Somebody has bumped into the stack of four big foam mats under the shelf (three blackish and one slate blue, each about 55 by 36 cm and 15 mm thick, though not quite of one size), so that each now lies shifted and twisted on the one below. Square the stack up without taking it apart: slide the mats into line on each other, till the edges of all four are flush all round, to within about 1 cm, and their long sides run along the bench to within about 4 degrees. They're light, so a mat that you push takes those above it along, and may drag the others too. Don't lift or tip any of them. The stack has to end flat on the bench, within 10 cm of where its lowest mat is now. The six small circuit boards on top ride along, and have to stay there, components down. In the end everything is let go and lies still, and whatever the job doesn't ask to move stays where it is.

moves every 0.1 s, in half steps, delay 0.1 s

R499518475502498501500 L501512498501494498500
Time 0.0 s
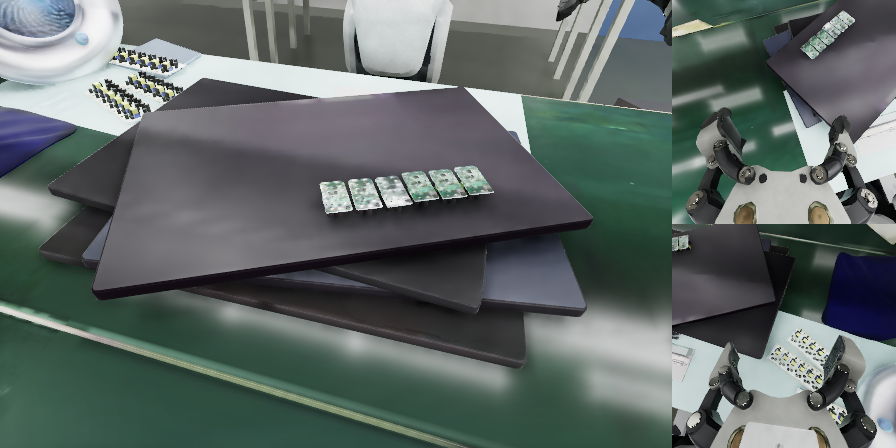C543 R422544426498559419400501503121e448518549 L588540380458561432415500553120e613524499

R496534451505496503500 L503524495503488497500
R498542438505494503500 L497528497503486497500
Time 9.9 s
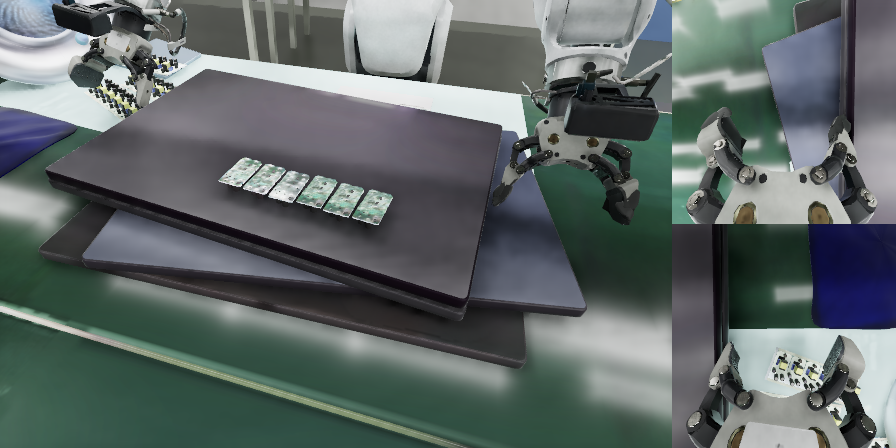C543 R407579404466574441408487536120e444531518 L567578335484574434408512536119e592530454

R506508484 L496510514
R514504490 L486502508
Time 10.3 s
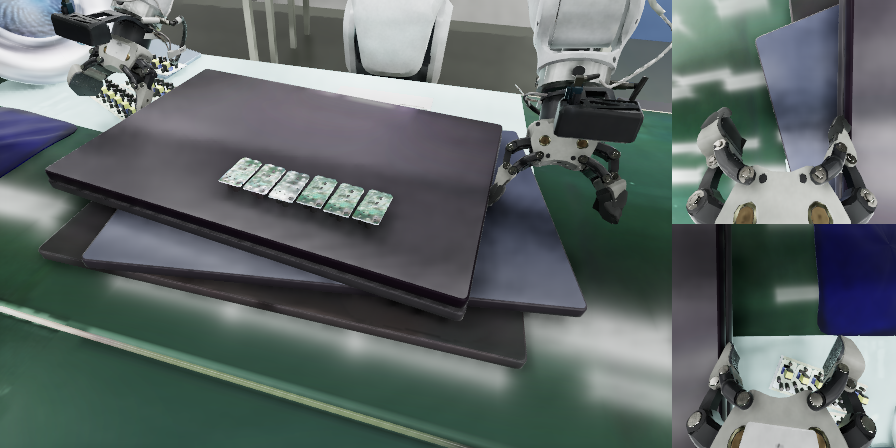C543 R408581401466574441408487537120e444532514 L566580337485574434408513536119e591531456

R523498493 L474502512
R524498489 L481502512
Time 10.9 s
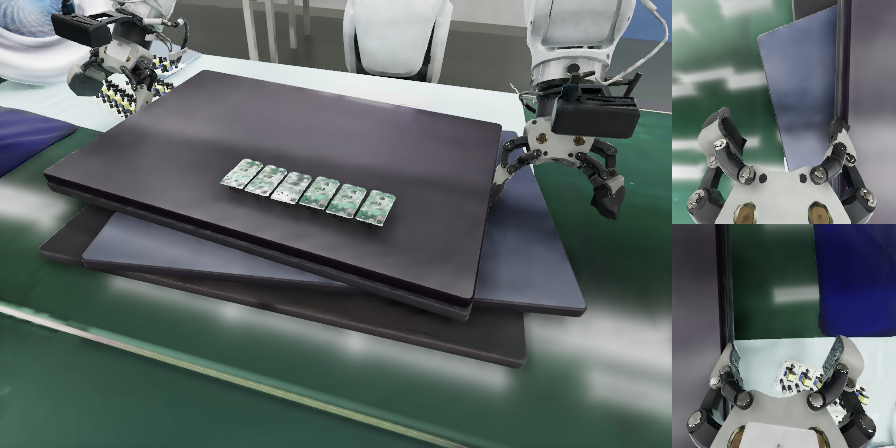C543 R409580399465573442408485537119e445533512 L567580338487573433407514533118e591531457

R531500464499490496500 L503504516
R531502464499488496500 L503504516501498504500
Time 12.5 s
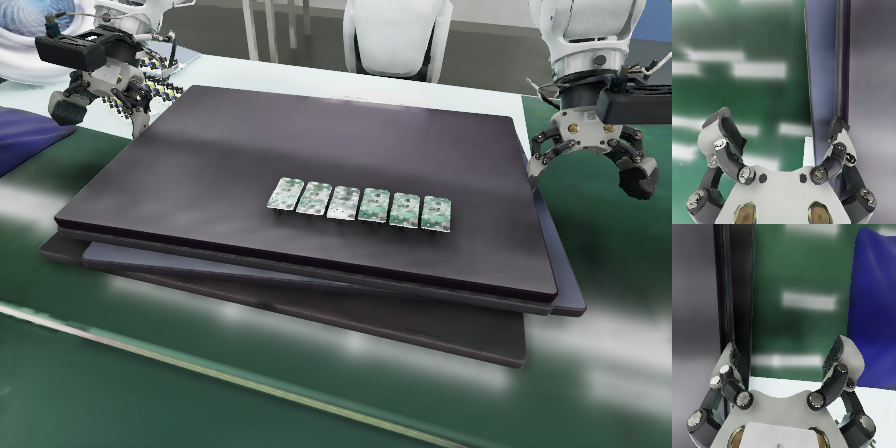C543 R415580377476573437403486521119e443531493 L581580345498573432402513517118e592533466

R536502466499490496500 L500504515
R536502468499490496500 L500504513503498503500
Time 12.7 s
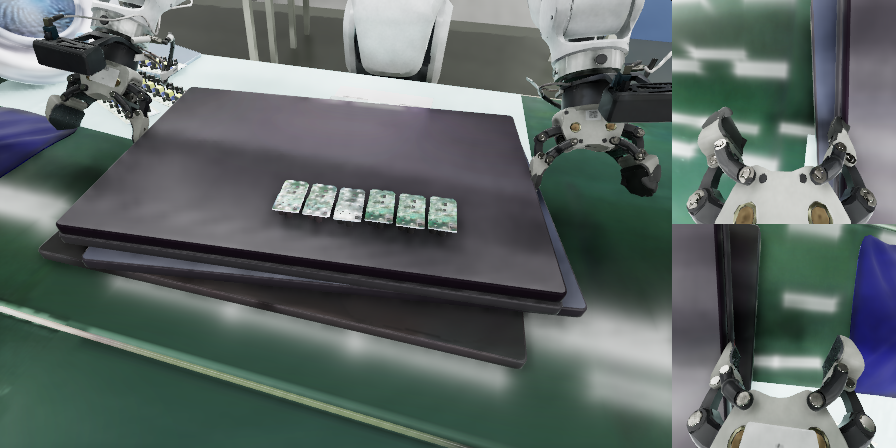C543 R416580374477573436403486519119e443531491 L582580346500573432402513515118e592533467

R535500471499490498500 L498504513503498503500
R534502475499490498500 L495502512
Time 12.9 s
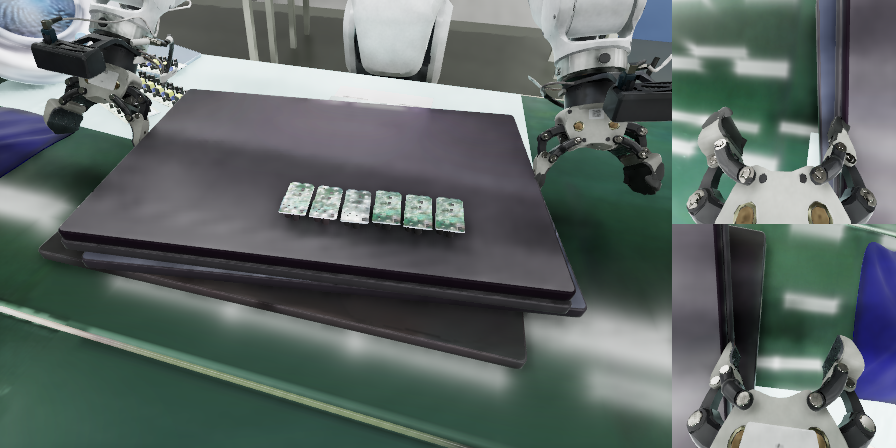C543 R417580372478573436403486517119e443530489 L584580347501574432402513513118e593533467

R530502483499492496500 L490502509501500502500
R529502485499494496500 L490504507
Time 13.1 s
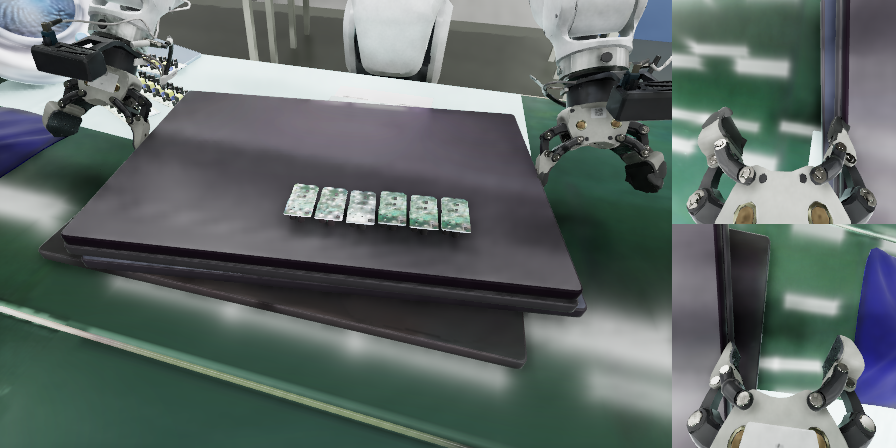C543 R417580370479573436402486516119e443530487 L585580347502574433402513512118e593533468

R531500484499494496500 L490504507
R532500482499492496500 L492502507501500502500
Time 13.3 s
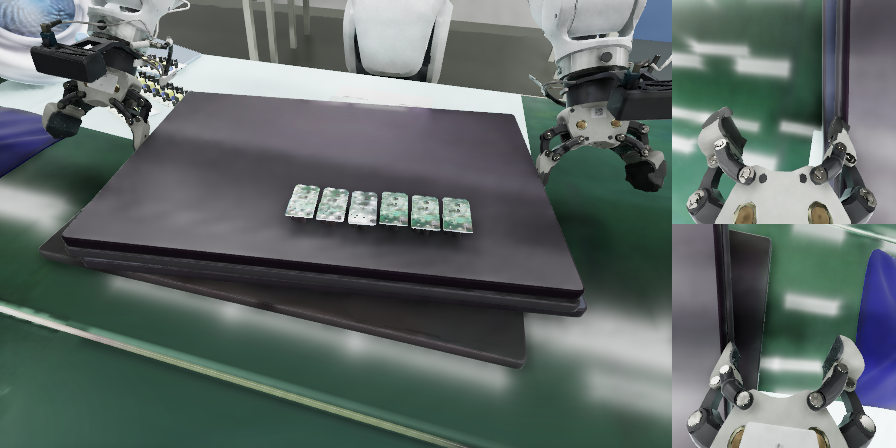C543 R418580369479573435402486516119e444530487 L585580347502574432402513511118e593533468

R532502482499492498500 L492502509
R532502482499492498500 L492504509
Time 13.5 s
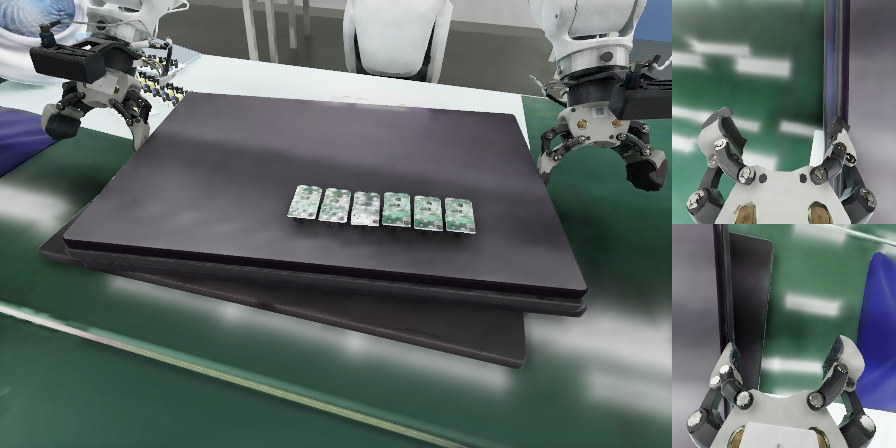C543 R418580368480573435402486515119e444529486 L586580348503574432401514510118e593533469

R529502487499494496500 L487504506
R527502492499494496500 L485504505
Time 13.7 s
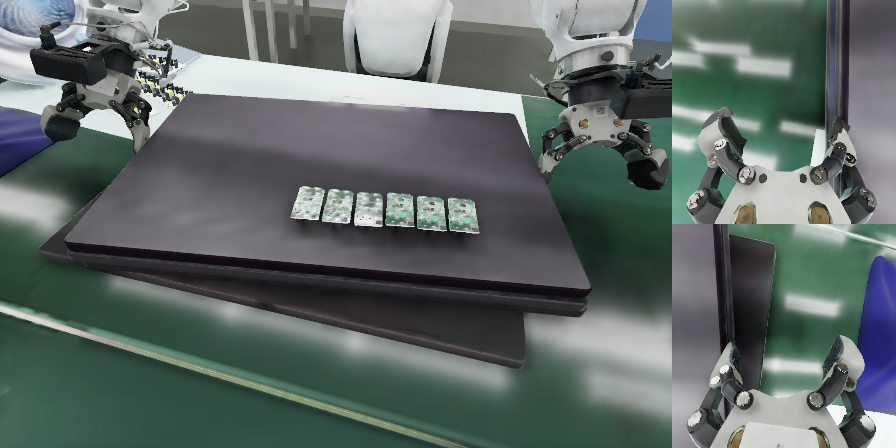C543 R418580367480573435402486514119e444529485 L586580348503573432401514510118e593533469

R527502492499494496500 L485504505
R527500492499494496500 L485502505
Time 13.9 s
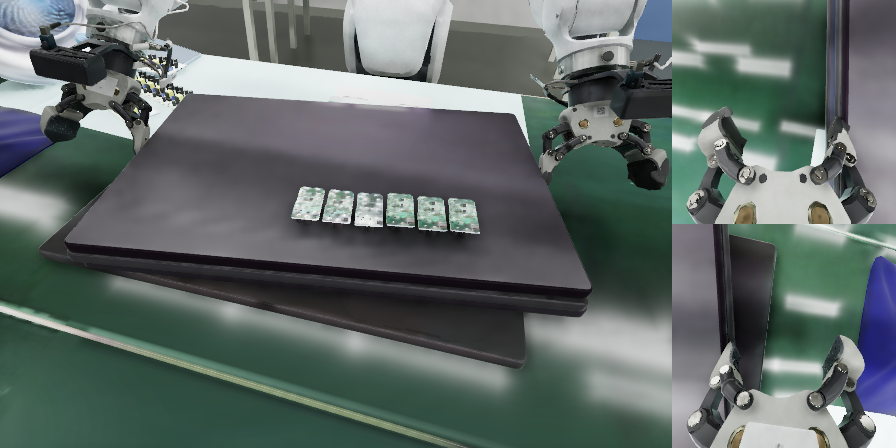C543 R418580367480573435402486514119e444529485 L586580348503573432401514510118e593533469

R527500494499496496500 L485502505
R527500494 L485504505
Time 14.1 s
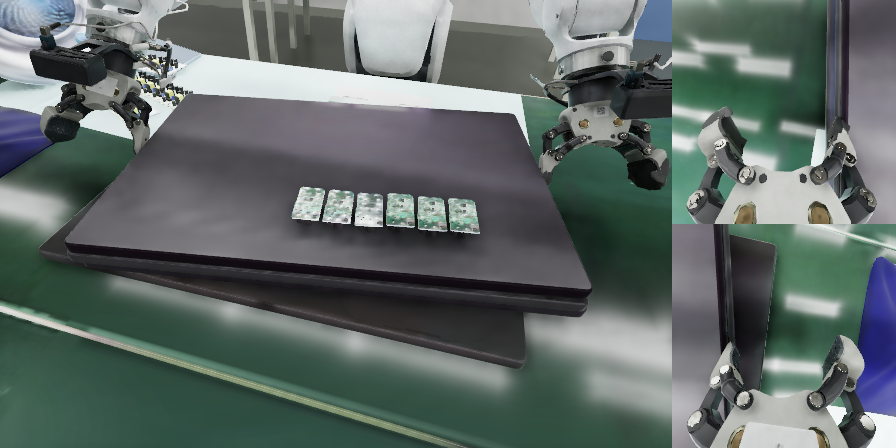C543 R418580367480573435402486514118e444529485 L586580348503573432401514510118e593533469

R527500494499494496500 L485504505
R527500494499494496500 L485504505
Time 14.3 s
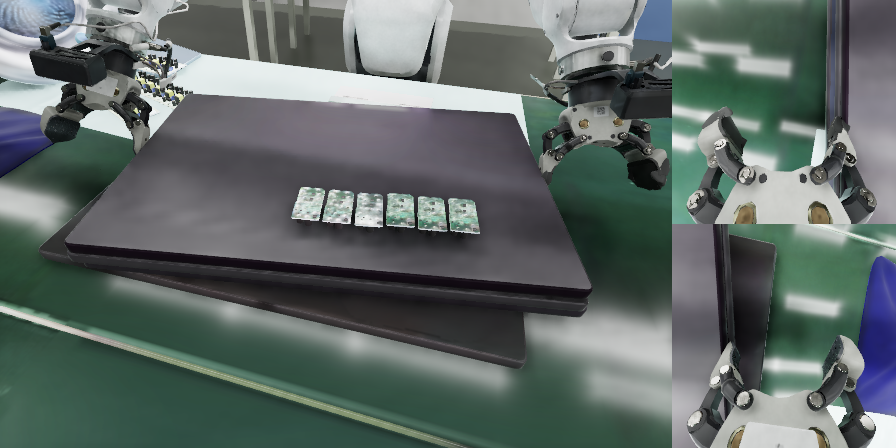C543 R418580367480573435402486514118e444529485 L586580348504573432401514510118e593533469

R530500497 L488502502
R535500500499498496500 L491502498
R515502502 L508502493
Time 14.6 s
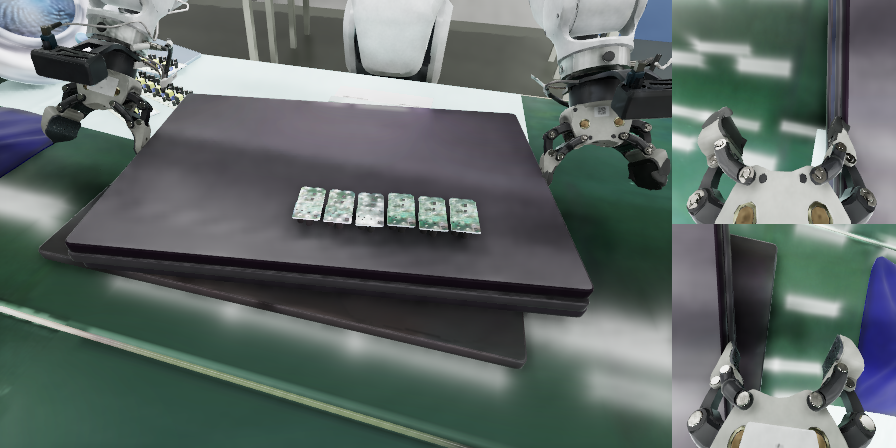C543 R419580367480573435402486514118e444529485 L587580348504573432401514510118e593533469

R494502502 L526502490
R486514502 L525512494
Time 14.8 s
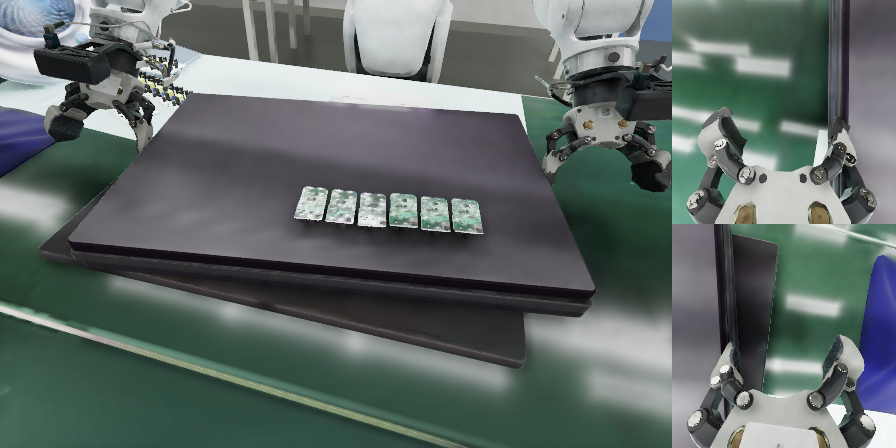C543 R420580367481573435402487513118e444529485 L588580347502574433401513511118e594533468

R480524502 L517522501
R490522503 L502522506
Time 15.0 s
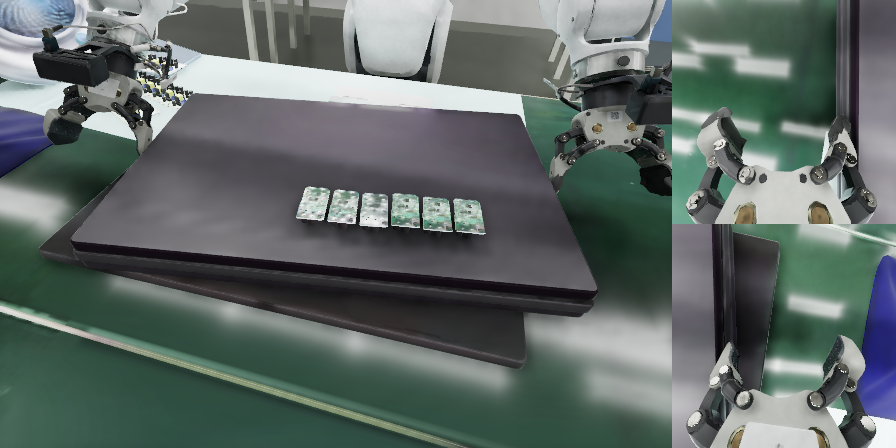C543 R419582367483573434402488512120e443529485 L590581347501574432401512511119e595533468

R502512501 L493516506
R514504498 L485508507
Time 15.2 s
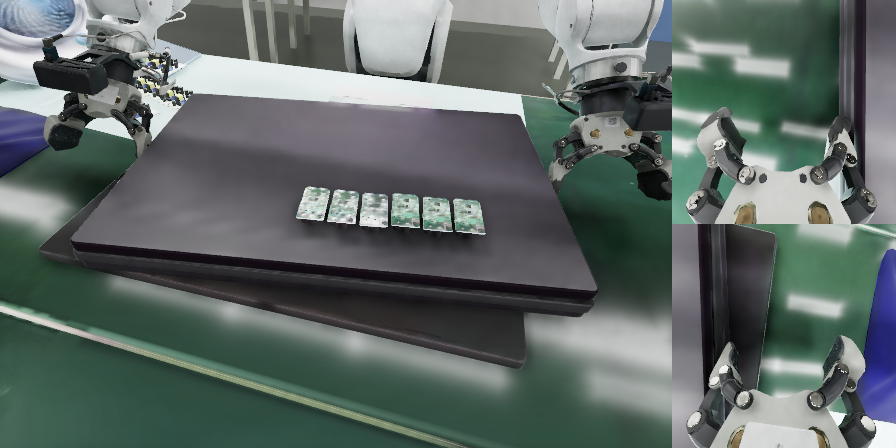C543 R418584368483573434402488512120e443529485 L590583347501574432401512511119e595533468

R518502499 L481504506
R520500498 L479504506
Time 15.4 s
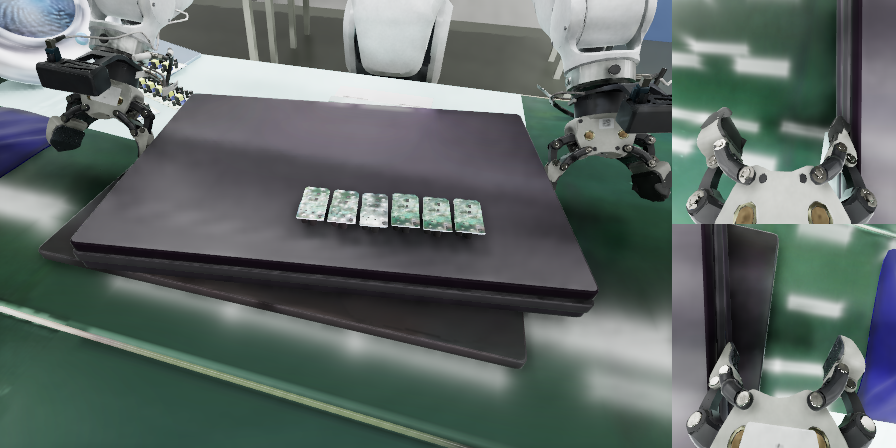C543 R419584367482573435402488513120e444529485 L589584347502574432401513511119e594533468

R522498496 L476502509
R518498499 L474502504
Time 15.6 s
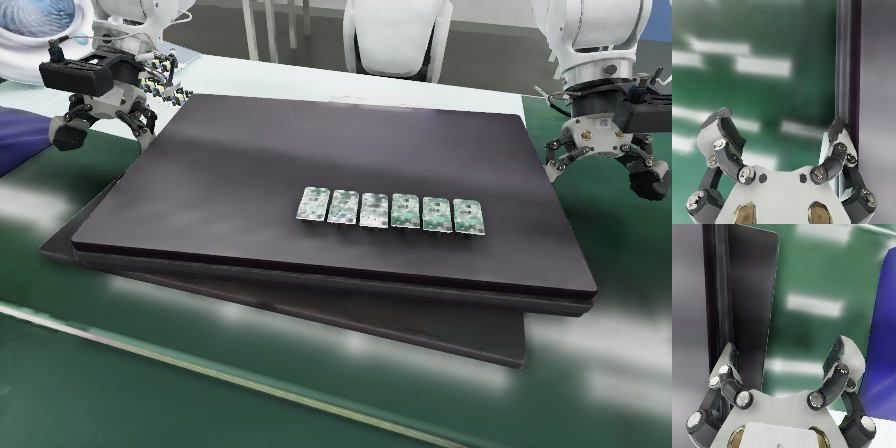C543 R419584368481574435402487514120e445530485 L588583347503573432401513510119e593533468

R515500500 L473504500501506504500
R509500503499498498500 L467504493501508504500
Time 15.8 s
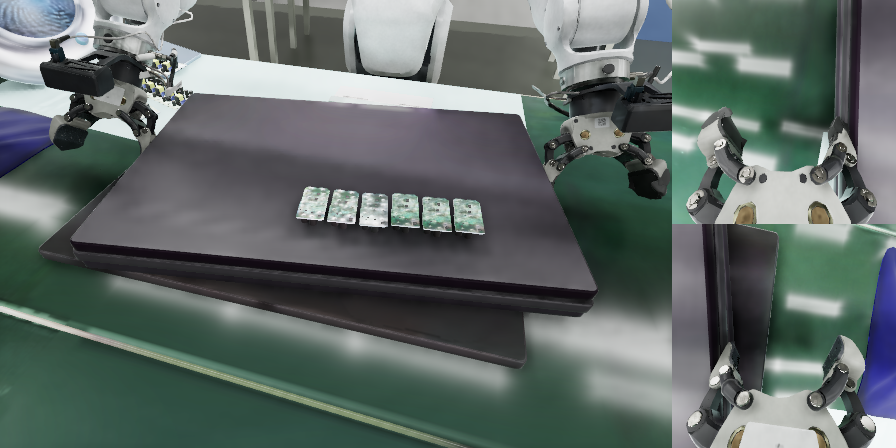C543 R419584368481574435402487514119e445530485 L588583348504573432401514509119e593533468

R506500507499500498500 L462504486501510504500
R503502510499502498500 L457504484501510504500
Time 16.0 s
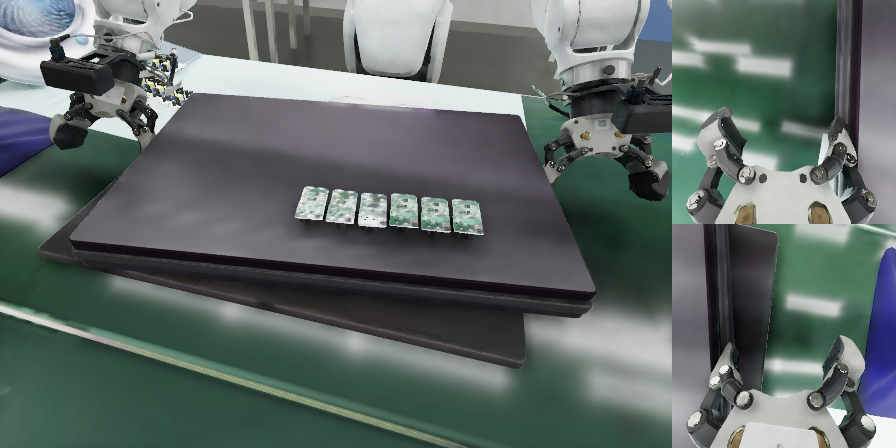C543 R419584368480573435402486514119e445530486 L588584346503574432402514510119e593533467

R501502510499504498500 L456502486501510504500
R501502510 L454502487501510504500
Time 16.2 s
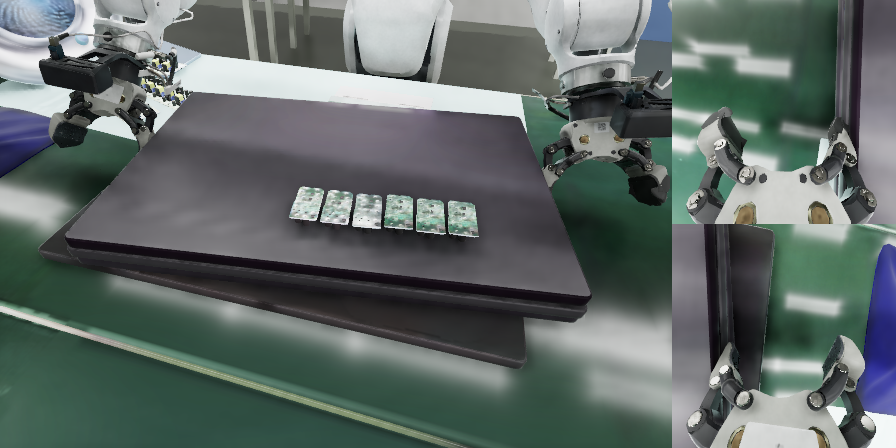C543 R418584369479573435402487516119e445530487 L586584345502574432402514512118e593533465

R501500510499502498500 L456502484501512504500
R501500510499502498500 L456502484501512504500
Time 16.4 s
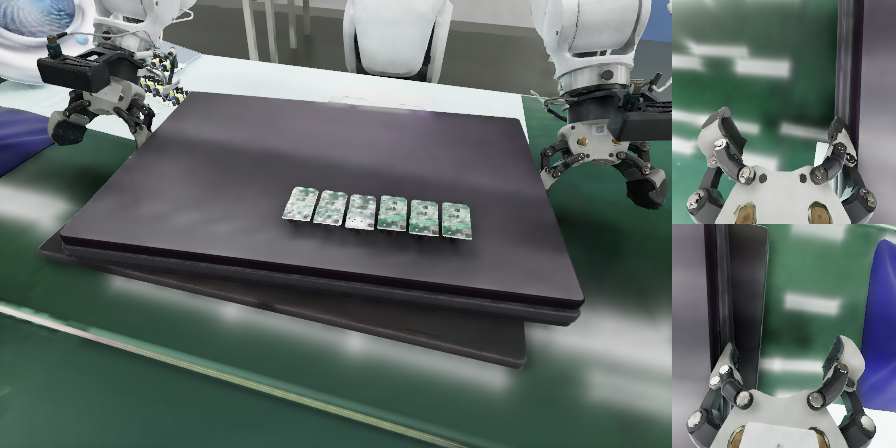C543 R417584370478573435403486518119e444530487 L585584343501574433402514513118e592532464

R500502508499502498500 L456502486501510504500
R500502508499504498500 L456502486501510504500
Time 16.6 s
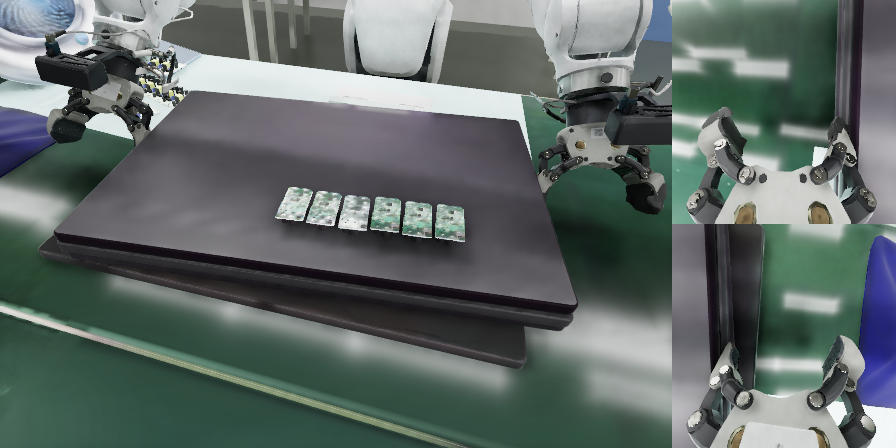C543 R416584371477573436403486519119e444530488 L583584341500574433402514515118e592532462

R500500508 L454502487499510504500
R503500510499502498500 L456502486499510504500
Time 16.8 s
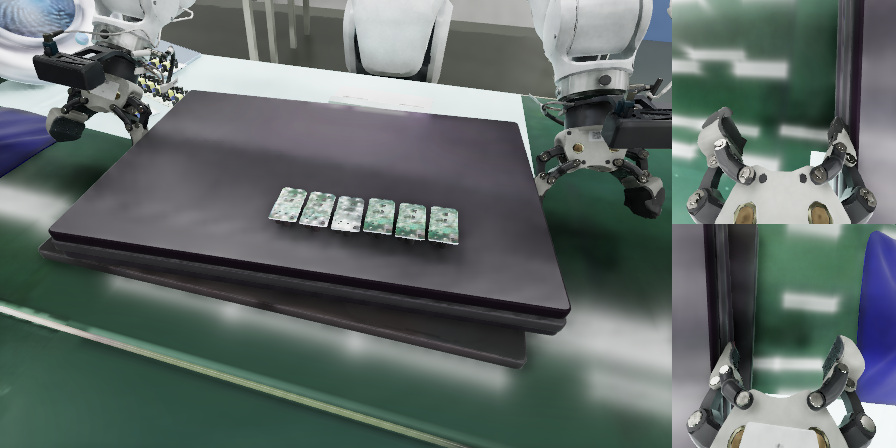C543 R415584373476573436403486521119e444531489 L581584339499574433402514516118e592532460

R503500510499502498500 L456502486501512504500
R502502508499502498500 L456502486501512504500
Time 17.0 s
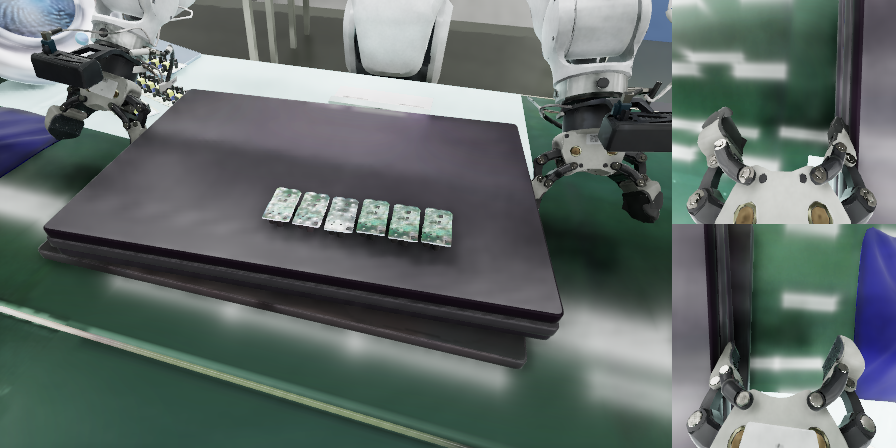C543 R414584374475573437404486522119e444531490 L580584338498574432403514518118e591532458

R504502505 L457502490501510504500
R506500505499502498500 L460500493501508504500
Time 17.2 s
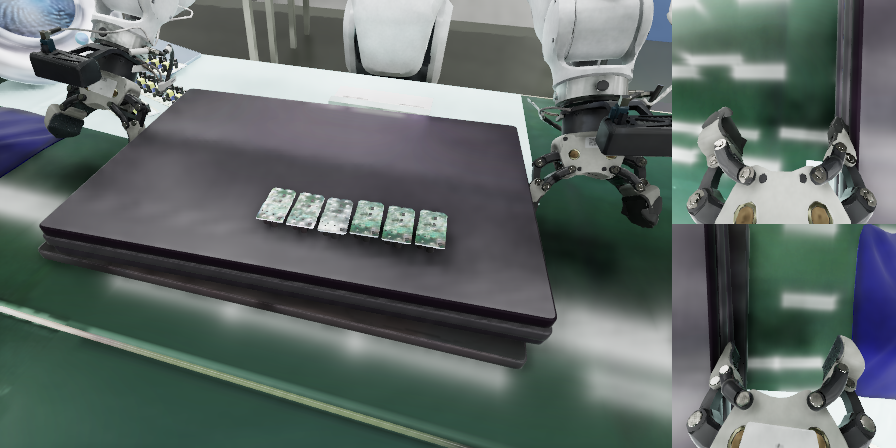C543 R413584374474573437404486524119e444531491 L578584336497574433403514520118e591531457

R507500502 L464500498501508504500
R509500502 L466502500501508504500
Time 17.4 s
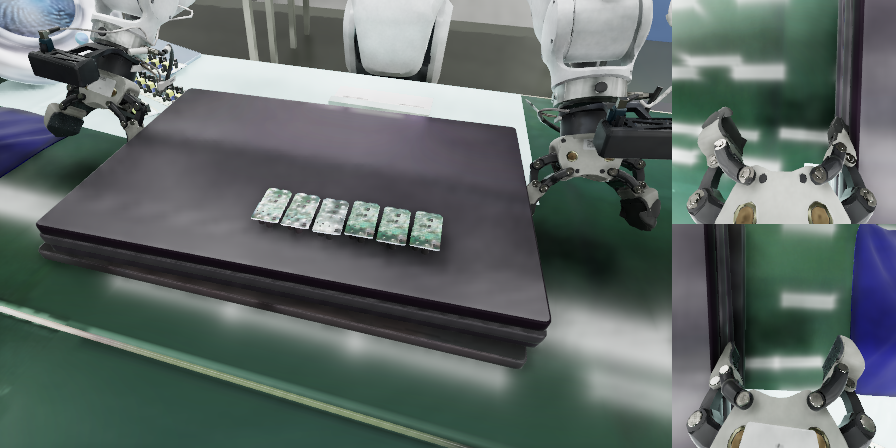C543 R412584375473573437404486525119e444531491 L577584335496574433403514520118e591531455

R509500502 L466502498501508504500
R507500502499500498500 L463502494501508502500
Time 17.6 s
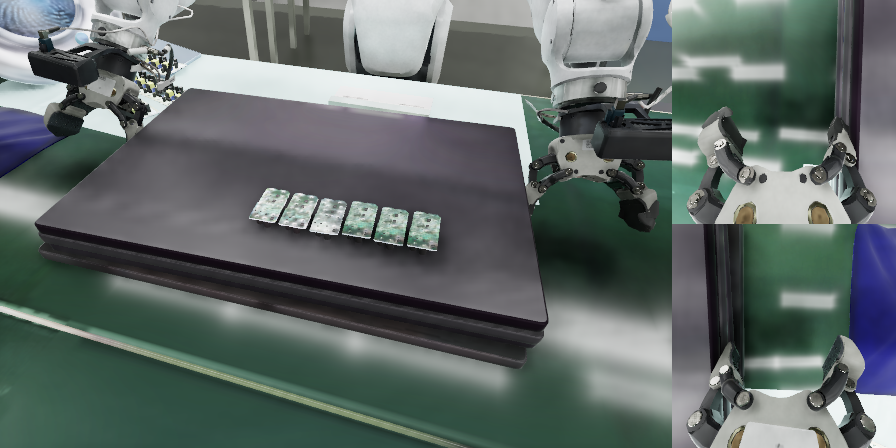C543 R412584376473573437404486525119e444531491 L577584335496574433403513521118e591531455

R507500502 L463500494501508502500
R510500499 L468500499501508504500
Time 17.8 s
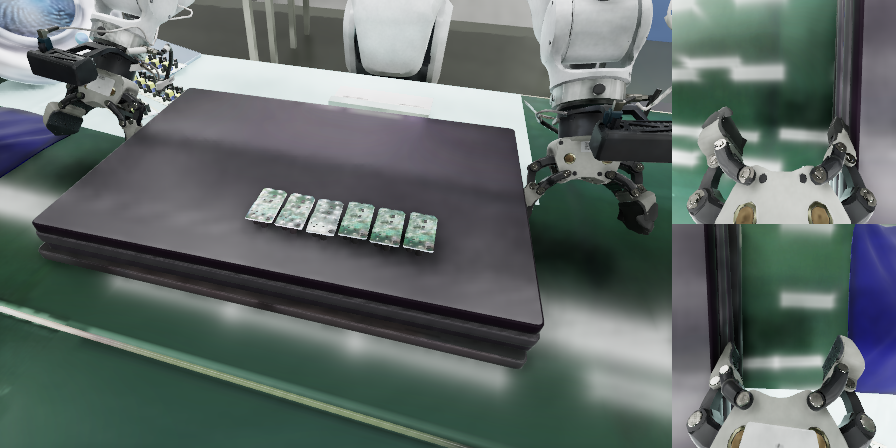C543 R411584376472573438404486526119e444531492 L576584334495574433403514522118e590531454

R512500498 L471502502501506504500
R514500498 L474502504501506504500
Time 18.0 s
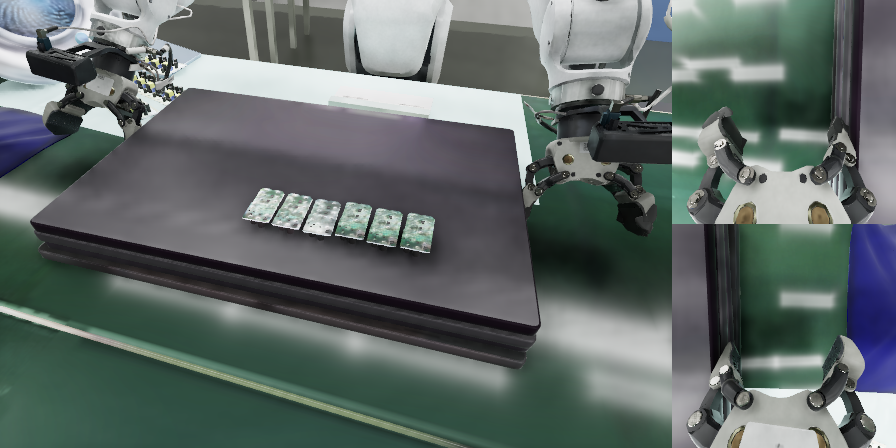C543 R411584376472573438405486526119e444531492 L575584333495574433404514523118e590530453

R513500496 L474502504499504504500
R513500496 L474502504499504504500
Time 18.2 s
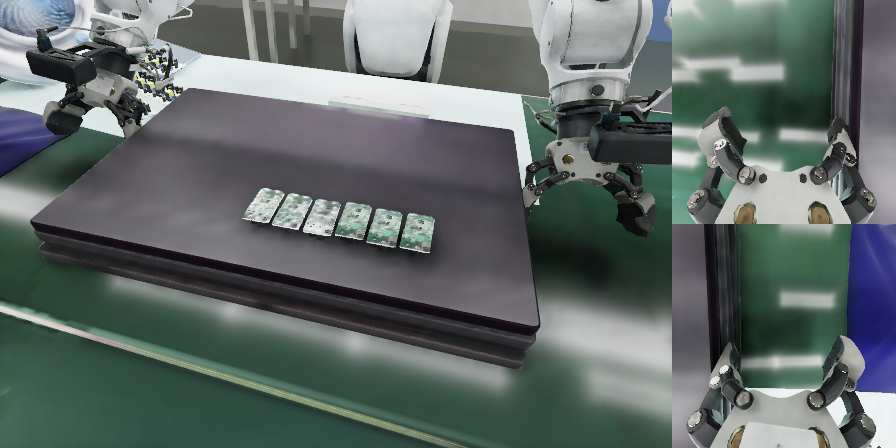C543 R411584376472573438405486526119e444531492 L575584333495574433404514523118e590530453

R513500496 L475502506501504504500
R513500496 L475502506501506504500
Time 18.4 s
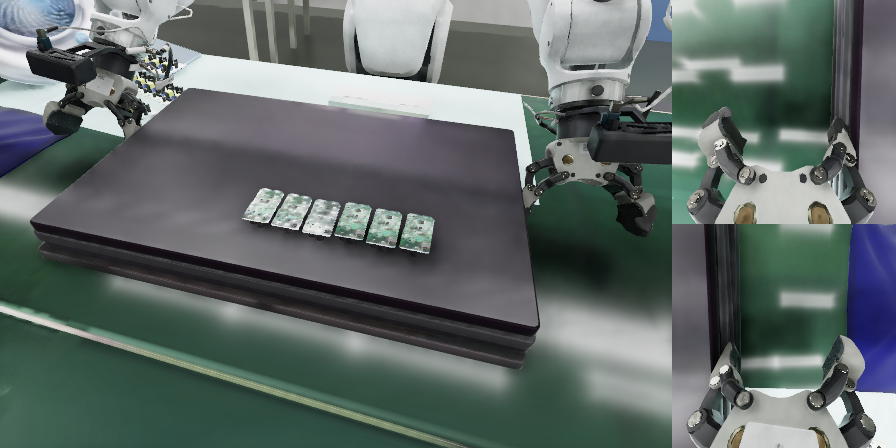C543 R411584376472573438405486526119e444531492 L575584333495574433404514523118e590530453

R513500496 L475502506501506504500
R511500495 L472502504
R508500491 L468500503
R489498497 L493498498
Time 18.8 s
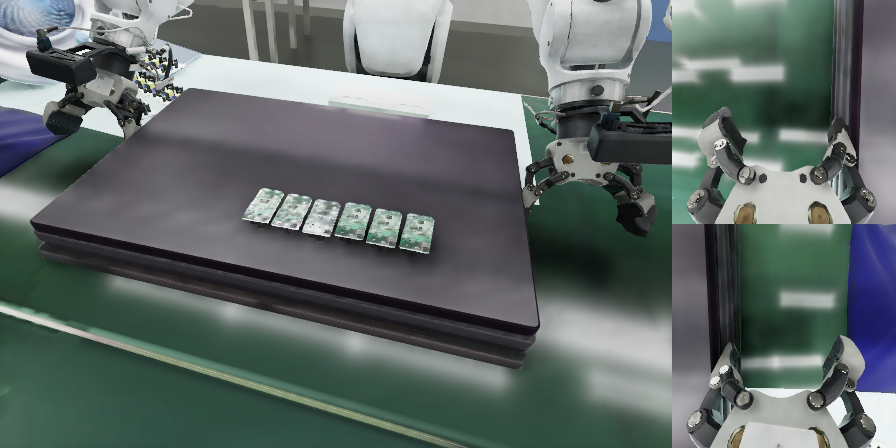C543 R411584376472573438405486526119e444531492 L575584333495574433404514523118e590530453

R470498503 L520496490
R467464522 L537462504
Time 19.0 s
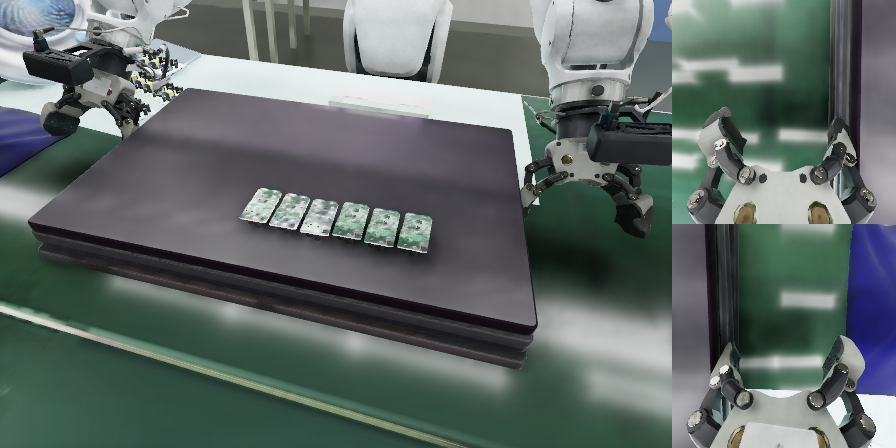C543 R410584376474573437404487525119e443531492 L575584333492574433404512525118e591530453

R465432544 L548430521
R483434553 L539436540
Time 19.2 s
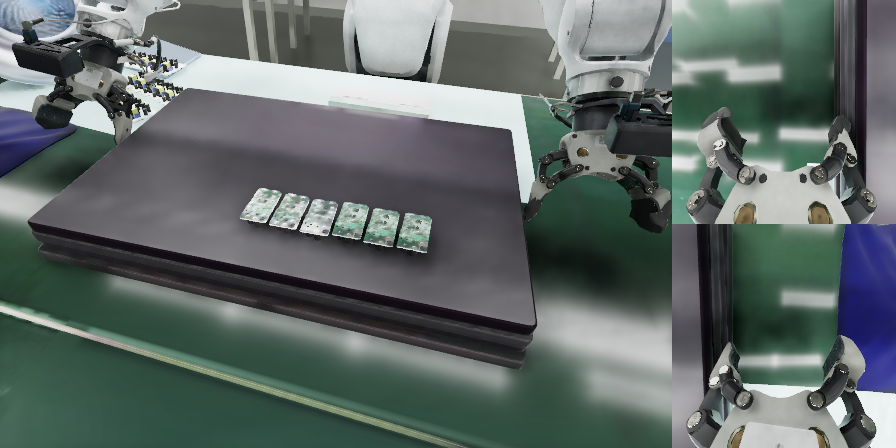C543 R407580379474574438404488525120e441530494 L578579334491574434404511526119e593530454

R495456558 L534458550
R502474556 L528474552
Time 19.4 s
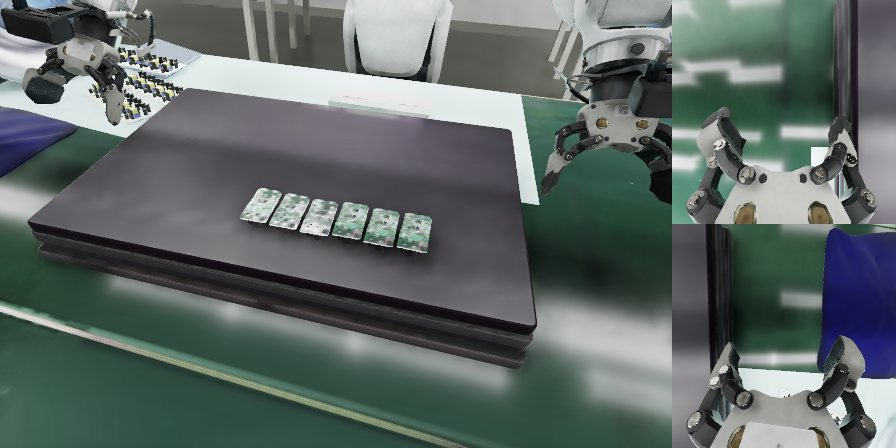C543 R405574384474573437404487525120e440530500 L582573338491574433404511526119e595531458

R500482534 L517484530
R500488529 L514490527
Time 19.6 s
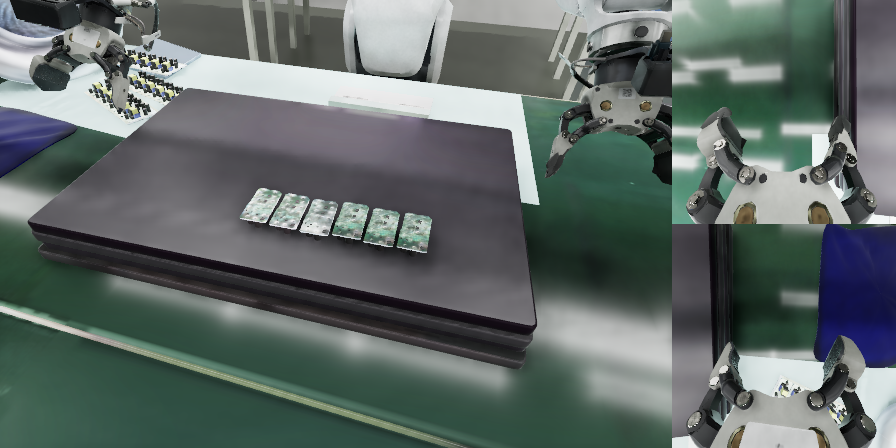C543 R406571389474573437404487525120e439530504 L584571342491574433404512525119e597532462

R503490530 L513492529
R501492531 L513494529
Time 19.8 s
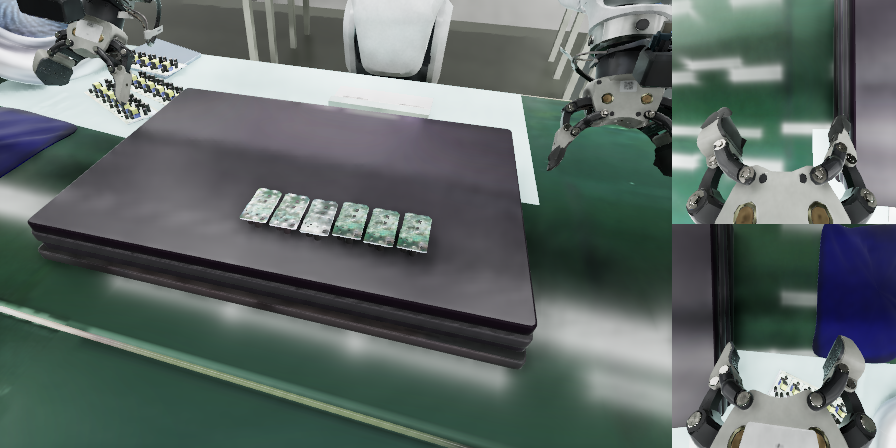C543 R406570392474573437404487525120e439530507 L585570345491574433404512525119e597532465

R502492527 L511494524
R500492521 L508494520
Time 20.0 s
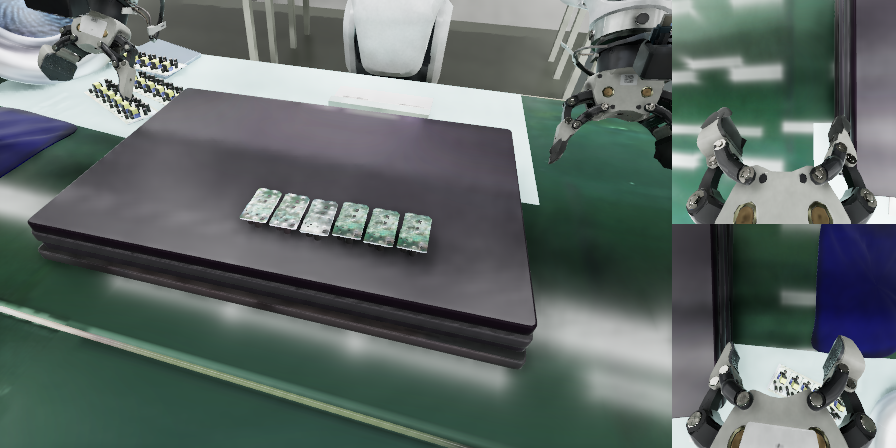C543 R407570395474573437404487525120e439530510 L586569347491574433404512525119e598532467

R501494516 L507496517
R500494515 L507498515
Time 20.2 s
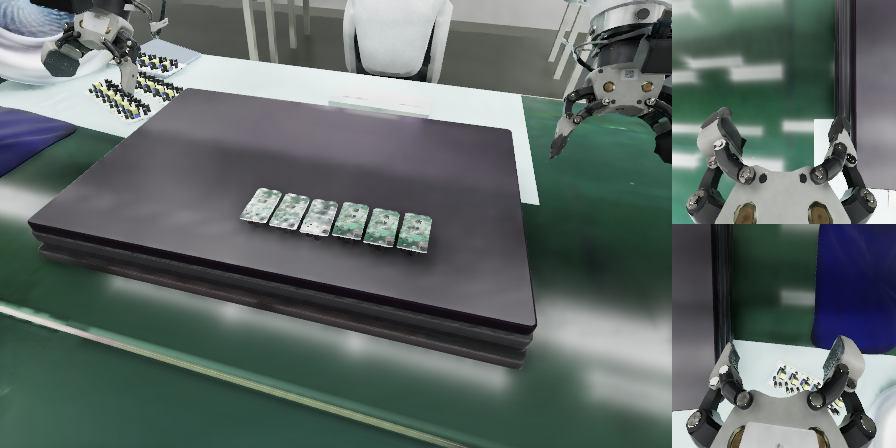C543 R407569396474573437404487525120e439530512 L587568349491574433404512525119e599532469

R500494513 L507498515
R500494513 L506498513
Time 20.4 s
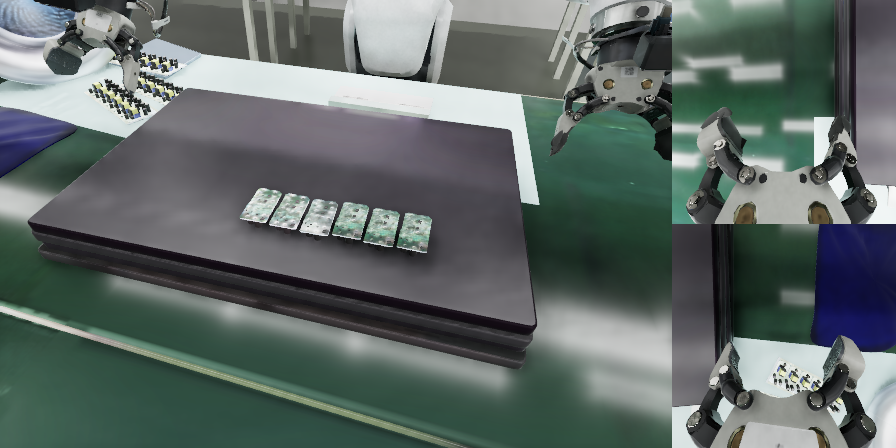C543 R407569398474573437404487525120e440530513 L587568350491574433404512525119e599532470

R500494513 L504498513
R498496509 L503498511
